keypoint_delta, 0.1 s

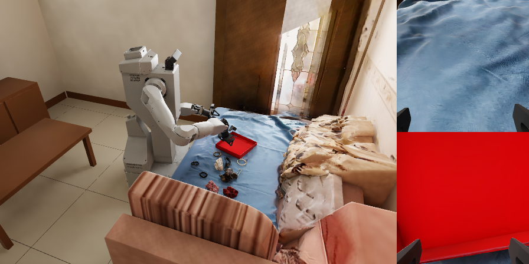R 225 1223 1640, 25 94 21, 63 1 -77, 77. L 178 1229 2025, 93 34 -13, -15 2 -99, 89. Base. Camera 1302, 0 56 83, 100 0 0

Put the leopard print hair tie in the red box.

R482492488506501500503498486 B500500501
